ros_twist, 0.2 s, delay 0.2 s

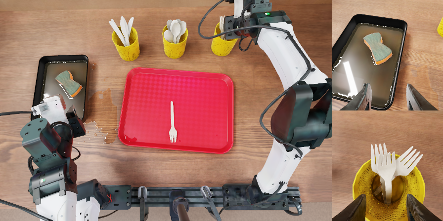R 543 -196 151, 59 6 -81, 11 -99 1, 40. L 252 323 166, 82 21 -54, 25 -97 0, 37. Camera 55 30 790, 29 0 -96, -2 -100 -1

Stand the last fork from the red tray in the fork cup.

right_twist: {linear: {x: -0.082, y: 0.048, z: -0.010}, angular: {x: -0.08, y: 0.21, z: 0.66}}
right_gripper: {position: 0.046}
left_twist: {linear: {x: 0.000, y: 0.000, z: 0.000}, angular: {x: 0.00, y: 0.00, z: 0.00}}
left_gripper: {position: 0.036}
